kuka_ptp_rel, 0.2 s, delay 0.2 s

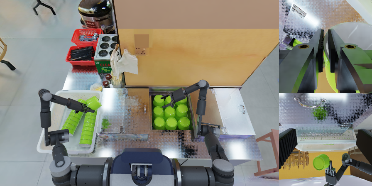R joints -43 81 96 -70 63 120 107, 544 -154 257, -12 79 -61, -99 -11 5, 74. L joints 29 57 -77 -82 100 -116 16, 454 373 295, 11 -60 -79, 78 55 -30, 6. Camera -91 -2 1390, 54 2 -84, 1 -100 -1

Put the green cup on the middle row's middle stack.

R: PTP_REL {A1 -1.75, A2 3.46, A3 1.56, A4 1.28, A5 2.42, A6 -2.17, A7 -1.01}
R: GRIP(74.5)
L: PTP_REL {A1 -1.10, A2 5.98, A3 3.93, A4 -1.52, A5 2.36, A6 2.98, A7 0.76}
L: GRIP(0.0)
